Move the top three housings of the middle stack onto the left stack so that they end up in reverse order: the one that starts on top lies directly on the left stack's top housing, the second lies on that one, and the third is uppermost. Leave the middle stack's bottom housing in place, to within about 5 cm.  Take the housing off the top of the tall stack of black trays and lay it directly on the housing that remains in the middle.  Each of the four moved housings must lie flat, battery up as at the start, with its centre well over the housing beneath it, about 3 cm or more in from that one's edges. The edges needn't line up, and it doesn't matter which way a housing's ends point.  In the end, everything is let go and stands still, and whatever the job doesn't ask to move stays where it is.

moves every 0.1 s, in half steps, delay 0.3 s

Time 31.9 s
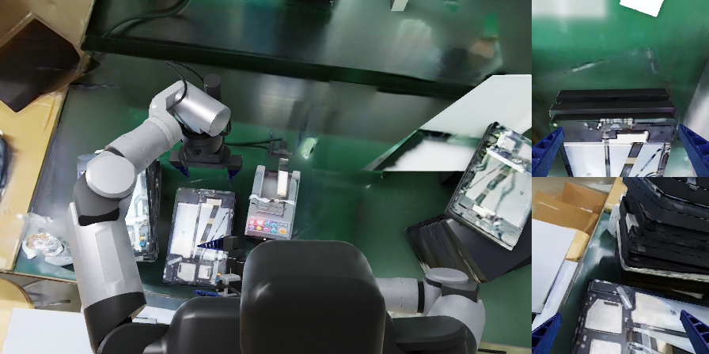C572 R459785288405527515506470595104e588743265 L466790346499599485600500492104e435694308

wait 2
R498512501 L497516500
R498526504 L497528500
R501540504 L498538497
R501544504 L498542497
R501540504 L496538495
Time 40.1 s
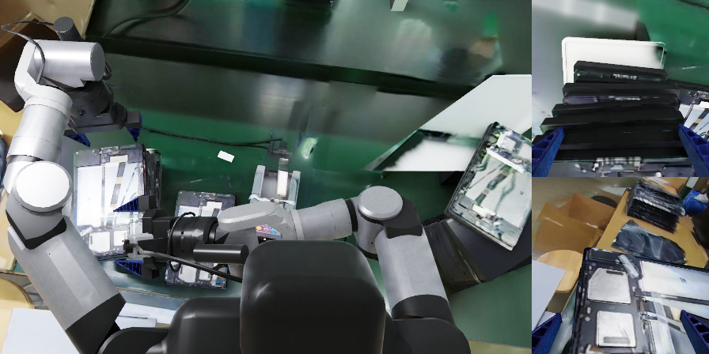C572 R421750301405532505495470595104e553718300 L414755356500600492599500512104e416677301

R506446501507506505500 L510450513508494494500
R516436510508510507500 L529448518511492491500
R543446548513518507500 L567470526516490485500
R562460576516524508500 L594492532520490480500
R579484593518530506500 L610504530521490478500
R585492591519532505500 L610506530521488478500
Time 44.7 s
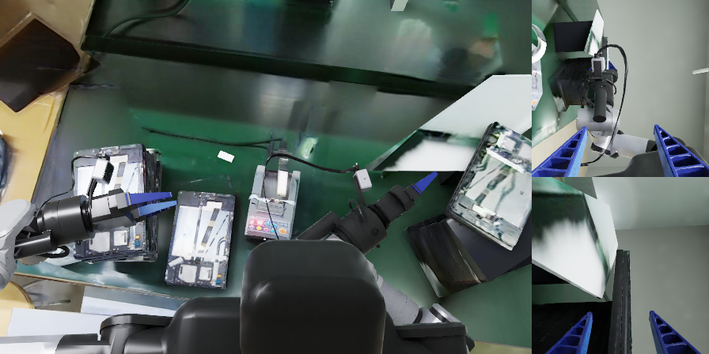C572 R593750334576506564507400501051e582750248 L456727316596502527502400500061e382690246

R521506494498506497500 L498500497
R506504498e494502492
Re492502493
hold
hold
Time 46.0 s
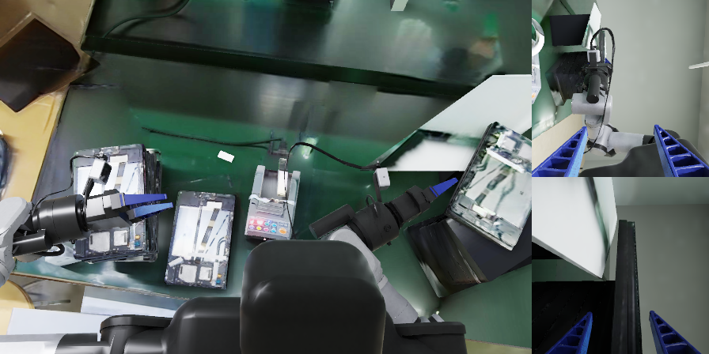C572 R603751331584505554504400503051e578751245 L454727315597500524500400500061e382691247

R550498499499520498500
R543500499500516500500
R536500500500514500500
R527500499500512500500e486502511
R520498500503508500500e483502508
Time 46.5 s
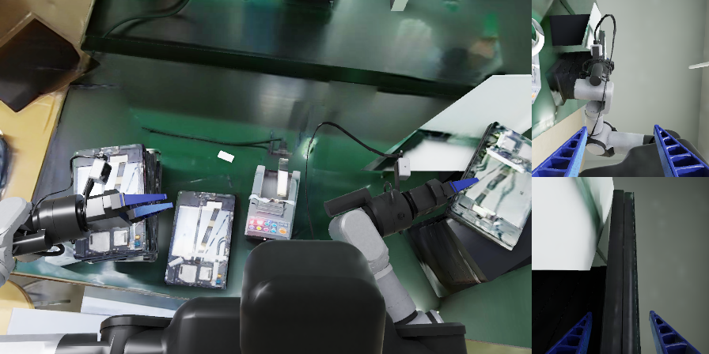C572 R615751331591505541505400502051e575752248 L454727315597500524500400500061e382691247

R510500500501504502460
R503498500500502500460
R498500501500500500463
R498500501500500500473
R498500501500500500473
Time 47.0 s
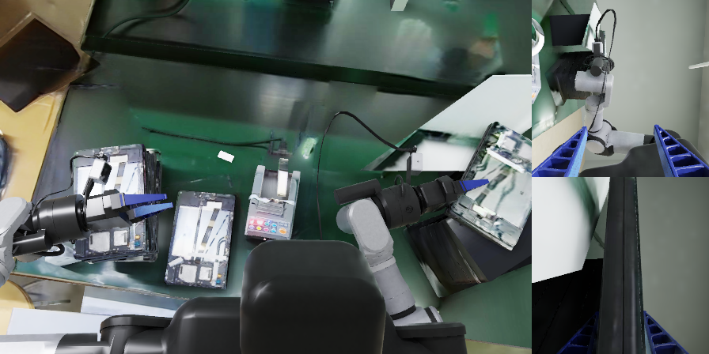C572 R620751330594505534505400501032e573752251 L454727315597500524500400500061e382691247

R500500500500500500473
hold
R498498501
R498482501502498499490
R496468501502496499490
R493452501505494496490
R493448501505494496490
R496466501505496496490
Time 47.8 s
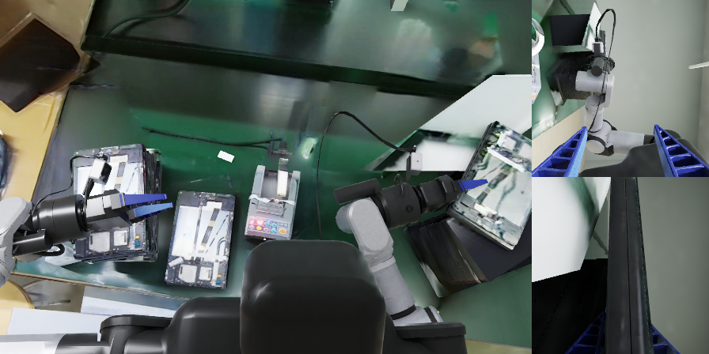C572 R620749330594505534505400502027e574752251 L454727315597500524500400500061e382691247

R498484501
R501492502
R501492502
R501492502e493502501
R501492502
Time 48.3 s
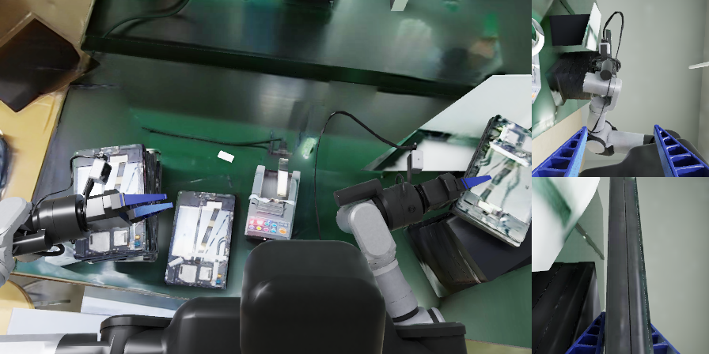C572 R619743330593503537503400501027e575752250 L454727315597500524500400500061e382691247

R500494500
R500494500
R498492501
R498494501
R498494501
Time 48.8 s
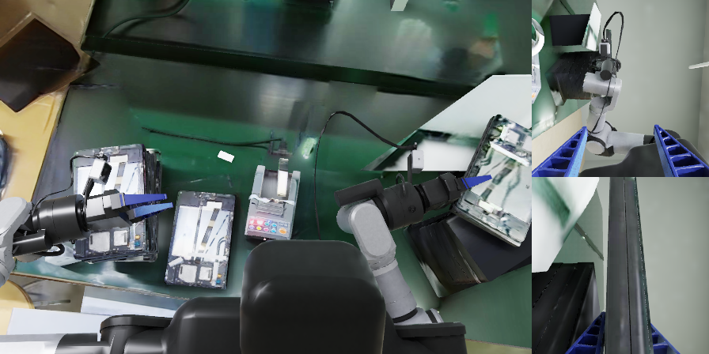C572 R619743331593503537503400501027e574752249 L454727315597500524500400500061e382691247

R498494501
R498494501
R501496502
R500498500
hold
R495498507500494500490
R488498514499488498490 L501498502
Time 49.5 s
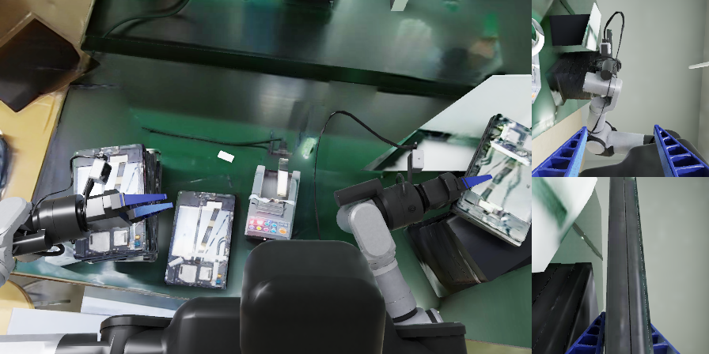C572 R619742331593502537502400500027e574752249 L454727315597500524500400500061e382691247

R480498523499480498490 L501496502500502500500
R474498525500476500490 L503496500
R464496531500468500490 L503498500
R456496535500462500490 L503498500
R446494538500456500490
R437492540500454500490
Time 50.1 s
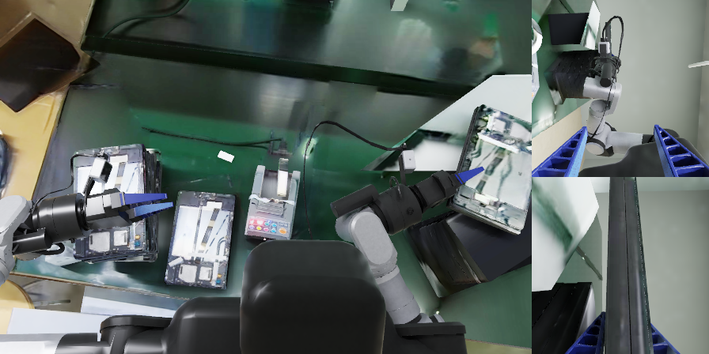C572 R614741336586502552502400501027e577751246 L455726315597500523500400500061e382691247

R429492536500452500490e560476473
R425492534500450500490e565472476
R421492529500450500490
R419492526501450502490 L499500498
R416492520501450502490
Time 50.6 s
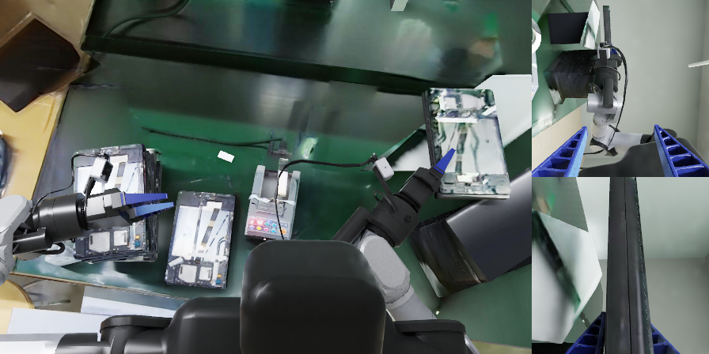C572 R597740346558502582501400502027e589748238 L455726315597500523500400500061e382691247

R413492515500450500490
R411492509500450500490
R410492505500450500490
R410492499500450500490
R411492497500452500490
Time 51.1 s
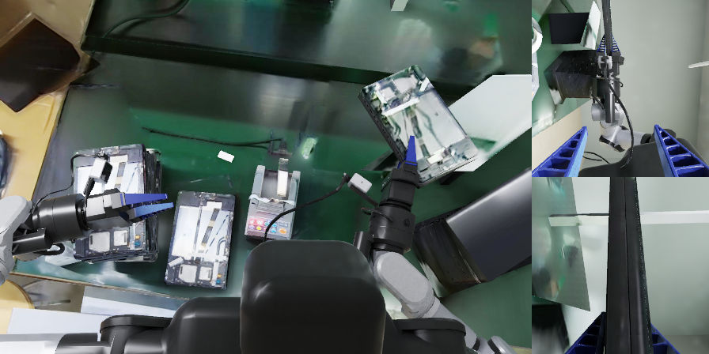C572 R575738352515502599501400502027e604739234 L455726315597500523500400501061e382691247

R411492491500452500490 L503500500
R409488488500450500490e538456526
R414484484502452499490e534458527 L507500502
R417484482502452499490 L511500504
R423484477500454500490 L515500503
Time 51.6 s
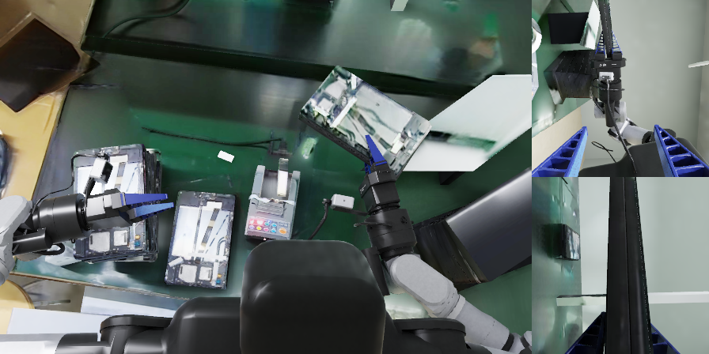C572 R550736351469502595500400502027e615728236 L455726314597500523500400501061e382691247

R433480479500460500490 L515502503
R441480477500462500490 L517502502
R446478477500464500490 L517502502
R457482475501468502490 L518502504
R459482471501468502490e461548493 L518502504
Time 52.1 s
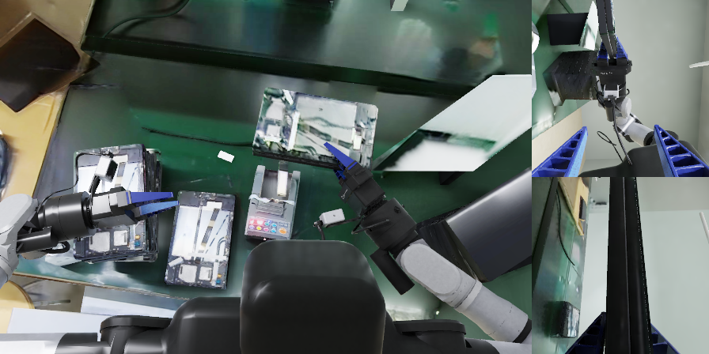C572 R528732344432502573499400502027e619723241 L458726315597500523500400500061e382691248

R469484471500468503490e479524509 L518502504
R470482465501466502490 L517504502
R477486465500468503490 L514502502
R483488465500470503490 L514502502
R491492469498474501490 L512502503
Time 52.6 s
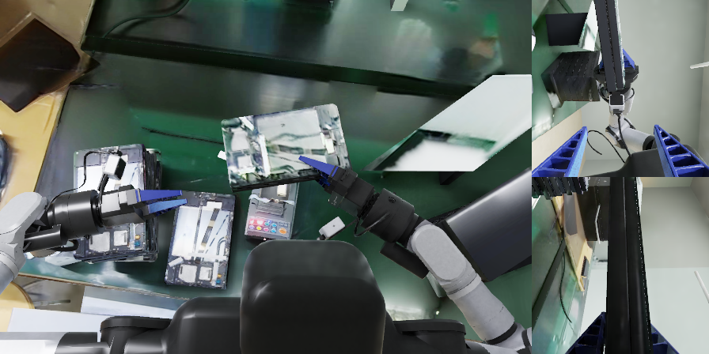C572 R516729334411502546498400501027e612731240 L462726316597500523500400500061e382692248

R495494471498478501490 L510502503
R499496476500482503490 L507502502
R501496479500484503490 L507502502
R502494486500488503490 L506502501
R501494489498490501490 L506502501
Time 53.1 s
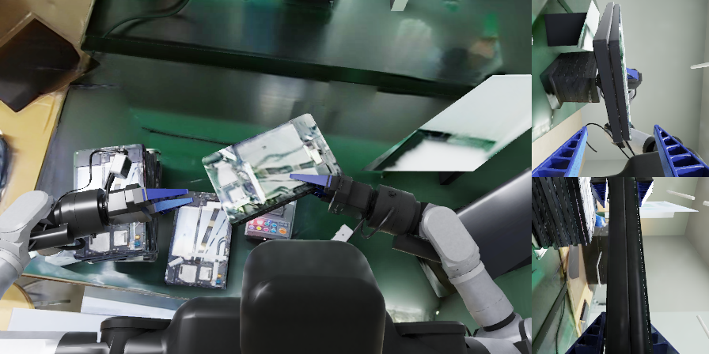C572 R512728324403502522498400501027e611732245 L465726317597500523500400500061e382693249

R502494496 L503502500
R501494502
R502496503
R502496503
R501494502
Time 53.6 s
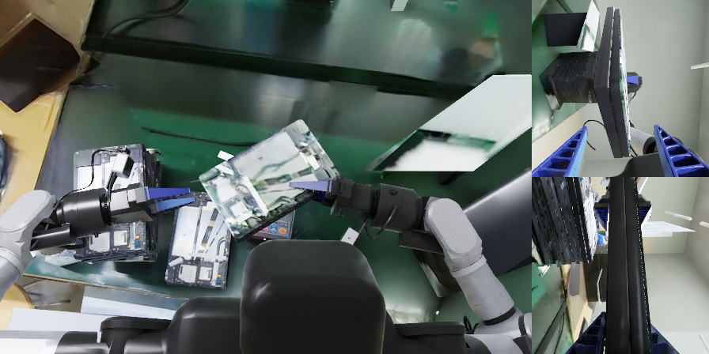C572 R512728320401503513497400500027e611732247 L465726317597500523500400500061e383693249

R501494502
R501494502
R501494502
R501494502
R501494502
R501496502
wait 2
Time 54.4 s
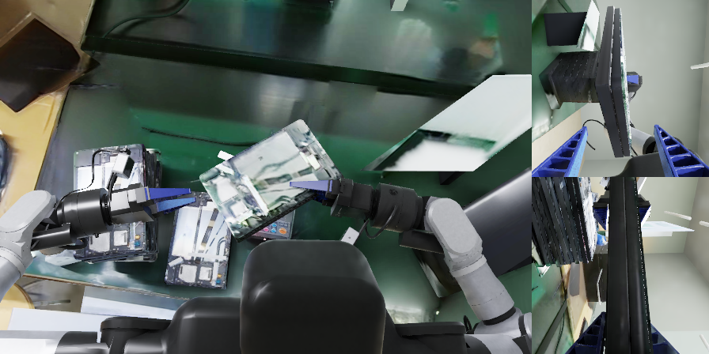C572 R512728320401502513498400501027e611732247 L466726317597500523500400500061e383693249

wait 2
L512500503
L523500507497500500500
L538500506493502495500
L547500508491502495500
L550500509495502497500
L550498509
